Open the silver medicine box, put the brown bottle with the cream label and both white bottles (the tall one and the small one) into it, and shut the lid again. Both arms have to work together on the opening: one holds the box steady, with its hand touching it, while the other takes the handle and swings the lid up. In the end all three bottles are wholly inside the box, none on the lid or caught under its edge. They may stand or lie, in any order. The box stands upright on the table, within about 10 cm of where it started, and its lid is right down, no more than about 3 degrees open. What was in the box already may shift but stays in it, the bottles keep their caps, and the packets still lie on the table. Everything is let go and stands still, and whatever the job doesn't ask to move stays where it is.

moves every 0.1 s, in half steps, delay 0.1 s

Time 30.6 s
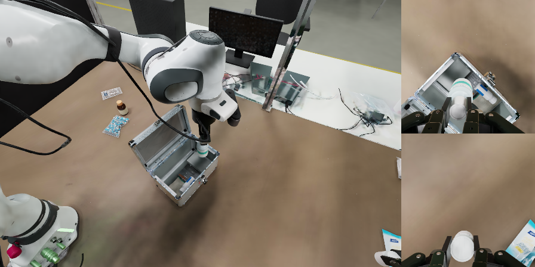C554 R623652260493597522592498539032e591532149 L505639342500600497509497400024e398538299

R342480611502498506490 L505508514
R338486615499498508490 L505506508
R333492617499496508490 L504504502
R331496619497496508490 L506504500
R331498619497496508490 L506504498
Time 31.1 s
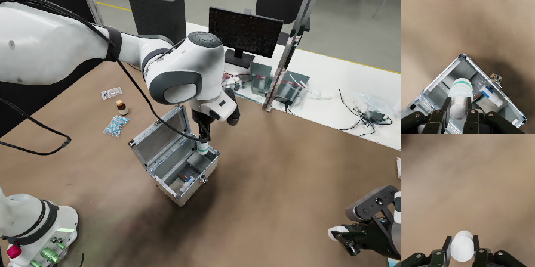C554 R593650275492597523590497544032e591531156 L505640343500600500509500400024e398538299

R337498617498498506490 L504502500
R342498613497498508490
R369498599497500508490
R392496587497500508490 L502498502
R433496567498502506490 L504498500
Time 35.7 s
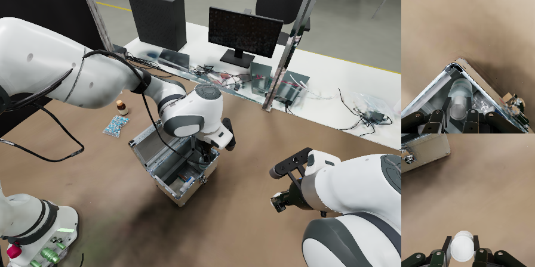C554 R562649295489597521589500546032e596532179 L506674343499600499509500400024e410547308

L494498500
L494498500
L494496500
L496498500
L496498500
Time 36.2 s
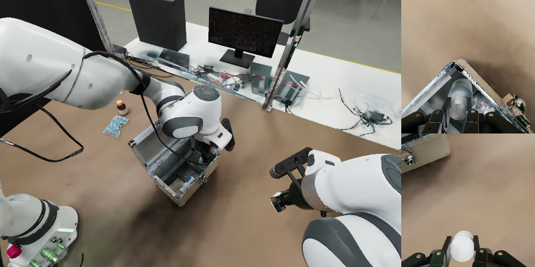C554 R562649295489597521589500546032e596532179 L506674343500600500510500400024e409547308

hold
hold
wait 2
L500498500500500502514
L500498500500500502514
L500498500500500502514
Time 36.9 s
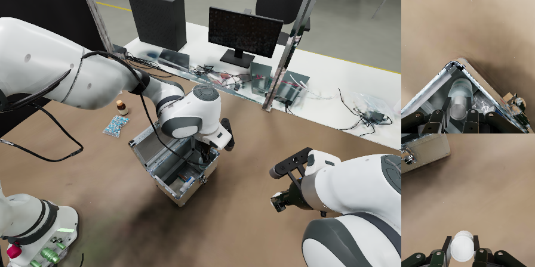C554 R562649295489597521589500546032e596532179 L506674343500600500510500400026e409547308

L500498500500500500510
hold
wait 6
L498472500
L500446500
R479500513 L496396504
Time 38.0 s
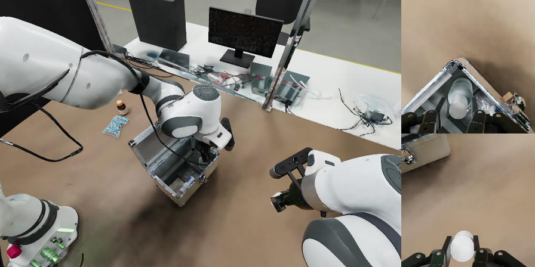C554 R562649295489597521589500546032e596532179 L505672343500600501510501400038e407545306

R458502523 L494356506
R421504545 L477328516
R391506567 L462320523494500498500
R364510587 L443328536490502495500
R351516600496498504490 L431340545490502495500
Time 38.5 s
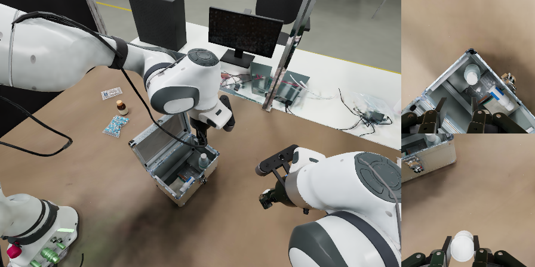C554 R548648299490597524589498546032e595534186 L499642349497600505512505401038e396538299

R350522606494500504490 L418364558490504495500
R354524610492500501490 L407380568490504495500
R360526612492502499490 L394414581488504493500
R364526615494502498490 L386442588488504493500
R366526617494502496490 L379480594490504493500
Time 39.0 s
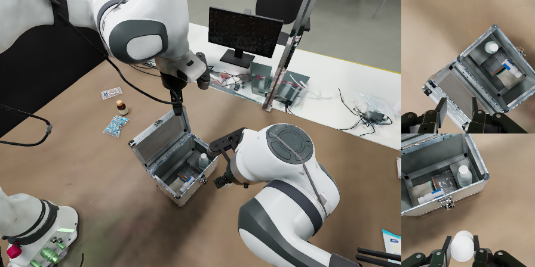C554 R518648313486596523588501548032e592545207 L477618365497600504514505401038e383532293

R366528617496502496490 L373510595490504493500
R374528615496504496490 L373538591490504493500
R382530612498504494490 L375550590491504491500
R409532600498506494490 L381562592495504490500
R432532589498506494490 L385568592497506488500
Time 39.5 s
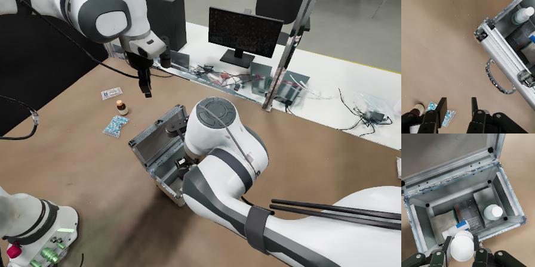C554 R493648326485597521587503549032e580561222 L451621384495600501516502401038e377531293

R471530570498506494490 L389574592497506488500
R500526556501506492490 L389578594497504490500
R521524544501506492490 L393582601499504490500
R530520534501504490490 L394586607499504490500
R532520526501504490490 L394588611499504490500
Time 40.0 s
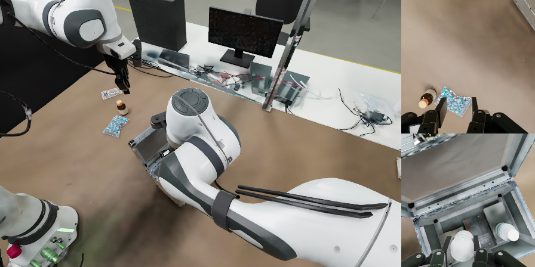C554 R483650333484597521588504548032e571575227 L421634403496600501517501401038e375532299

R531522522501502490490 L394590615499504492500
R523520520501502492490 L394590617499504492500
R513514515 L395588621499504492500
R505508508 L414598614499504490500
L430608605501504490500
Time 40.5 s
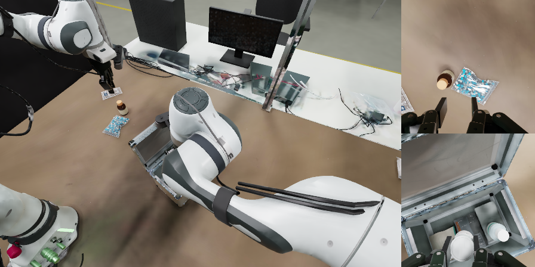C554 R487652336489597521588500547032e570577228 L398648418496600500518500402038e376535310

L462612580501504492500
R500494498 L488608557501506492500
R502496498 L509576541501506492500
R502498498 L518542531503506492500
L518518527503504490500
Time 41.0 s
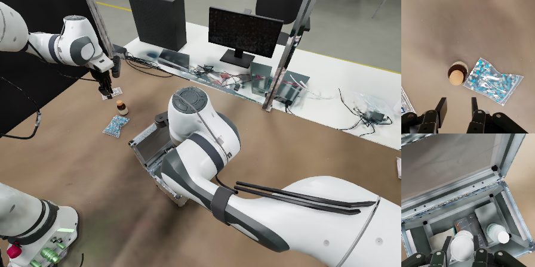C554 R486652336489597521588500547032e570578229 L389665427496600498518499402038e378542323

L518506525505504490500
L516504523503504490500
L517506519503504490500
L513508517503504492500
L507512513
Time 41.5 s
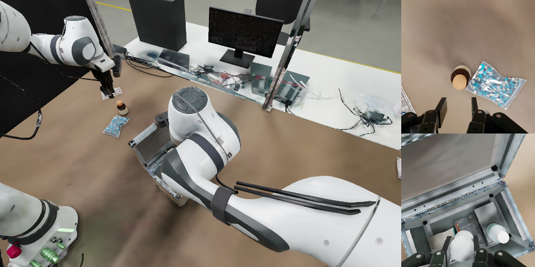C554 R486652336489597521588500547032e570578229 L391665429499600500516500401038e378542324

L501512508
L500508506
hold
hold
L502496498
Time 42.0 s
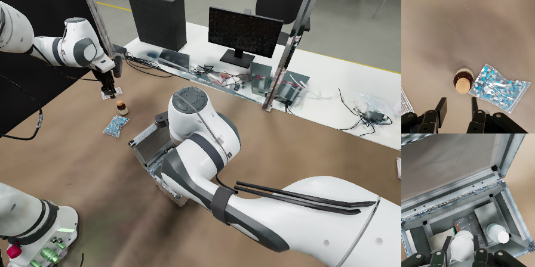C554 R486652336489597521588500547032e570578229 L391667430500600500516500401038e378543325

L500496496
L500498496
L500498496
L498498496
L498498496
L498498496
L498498496
L500498496
L500498496
